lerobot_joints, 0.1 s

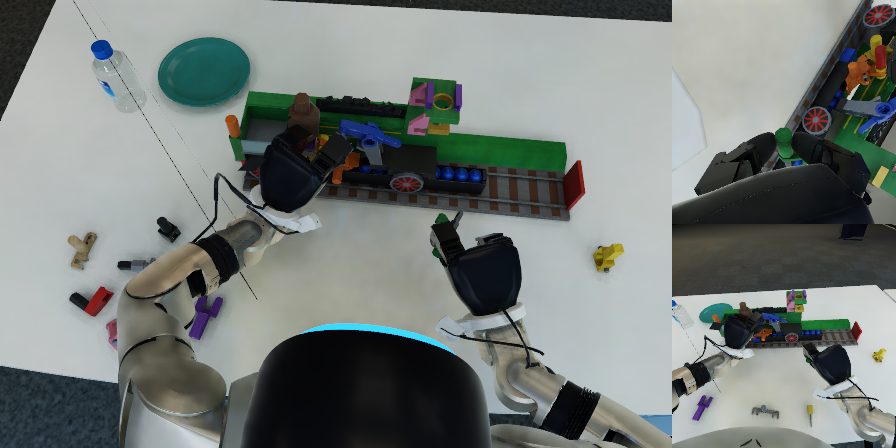R joints -7 -62 60 -33 -49 38 -35, 281 -102 84, 64 33 -69, 48 54 70, 14, tips -14 70 130, -14 92 128, -51 38 63. L joints -38 34 -65 27 33 8 78, 388 57 138, 81 -52 -28, 5 -41 91, 12, tips 3 70 124, 4 89 130, 43 37 57. Camera -4 10 699, 44 6 -90, 14 -99 0
{"right_j1.pos": -7.5, "right_j2.pos": -62.4, "right_j3.pos": 59.7, "right_j4.pos": -33.0, "right_j5.pos": -48.6, "right_j6.pos": 38.0, "right_j7.pos": -34.6, "right_grip.pos": 15, "right_thumb_x.pos": -14.4, "right_thumb_y.pos": 69.5, "right_thumb_z.pos": 130.3, "right_index_x.pos": -14.3, "right_index_y.pos": 92.0, "right_index_z.pos": 128.3, "right_middle_x.pos": -50.7, "right_middle_y.pos": 38.3, "right_middle_z.pos": 62.9, "left_j1.pos": -38.2, "left_j2.pos": 33.7, "left_j3.pos": -65.0, "left_j4.pos": 26.7, "left_j5.pos": 33.4, "left_j6.pos": 8.4, "left_j7.pos": 78.0, "left_grip.pos": 13, "left_thumb_x.pos": 2.6, "left_thumb_y.pos": 69.7, "left_thumb_z.pos": 124.2, "left_index_x.pos": 3.7, "left_index_y.pos": 89.1, "left_index_z.pos": 129.7, "left_middle_x.pos": 42.7, "left_middle_y.pos": 37.0, "left_middle_z.pos": 57.3}

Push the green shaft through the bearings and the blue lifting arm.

{"right_j1.pos": -11.0, "right_j2.pos": -55.9, "right_j3.pos": 59.5, "right_j4.pos": -25.1, "right_j5.pos": -46.4, "right_j6.pos": 29.6, "right_j7.pos": -44.2, "right_grip.pos": 0, "right_thumb_x.pos": -14.4, "right_thumb_y.pos": 69.5, "right_thumb_z.pos": 130.3, "right_index_x.pos": -14.3, "right_index_y.pos": 92.2, "right_index_z.pos": 128.3, "right_middle_x.pos": -50.7, "right_middle_y.pos": 38.3, "right_middle_z.pos": 62.9, "left_j1.pos": -38.2, "left_j2.pos": 33.7, "left_j3.pos": -65.0, "left_j4.pos": 26.7, "left_j5.pos": 33.4, "left_j6.pos": 8.4, "left_j7.pos": 78.0, "left_grip.pos": 0, "left_thumb_x.pos": 2.6, "left_thumb_y.pos": 69.8, "left_thumb_z.pos": 124.2, "left_index_x.pos": 3.8, "left_index_y.pos": 89.7, "left_index_z.pos": 130.0, "left_middle_x.pos": 42.7, "left_middle_y.pos": 37.0, "left_middle_z.pos": 57.2}
